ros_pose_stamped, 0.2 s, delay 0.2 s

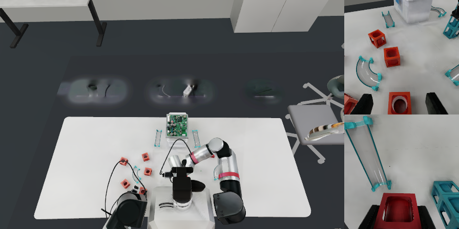R 208 -25 107, -1 -15 -99, 100 -7 0, 45. L 127 248 117, 79 -31 -53, -37 -93 0, 66. Camera -89 17 1425, 51 2 -86, 0 -100 -2
right_pose: {position: {x: 0.2075, y: -0.0252, z: 0.1065}, orientation: {x: 0.728, y: 0.682, z: -0.057, w: 0.051}}
right_gripper: {position: 0.0447}
left_pose: {position: {x: 0.1266, y: 0.2482, z: 0.1168}, orientation: {x: 0.859, y: -0.165, z: 0.477, w: 0.090}}
left_gripper: {position: 0.0665}

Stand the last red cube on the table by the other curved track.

right_pose: {position: {x: 0.1877, y: -0.1452, z: 0.0604}, orientation: {x: 0.771, y: 0.632, z: -0.063, w: 0.043}}
right_gripper: {position: 0.0320}
left_pose: {position: {x: 0.1268, y: 0.2482, z: 0.1166}, orientation: {x: 0.859, y: -0.165, z: 0.477, w: 0.091}}
left_gripper: {position: 0.0667}
